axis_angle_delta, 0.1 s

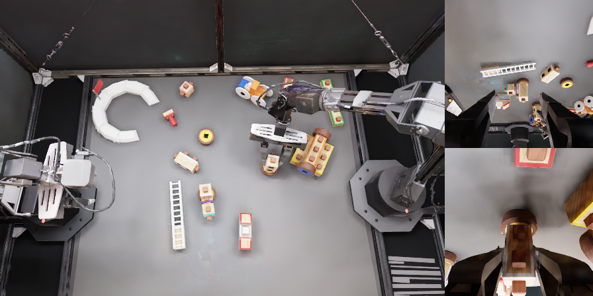R 91 -139 53, -49 10 -87, -21 -98 0, 31. L -1 290 235, 0 -42 -91, 100 -1 0, 51. Camera -146 0 925, 31 0 -95, -3 -100 -1

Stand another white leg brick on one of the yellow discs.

right position: 0.1 -0.7 0.0; rotation: -0.25 -0.73 0.64 1.8; gripper: 0.0
left position: 0.5 -1.5 0.0; rotation: 0.74 -0.46 -0.49 3.1; gripper: 5.6
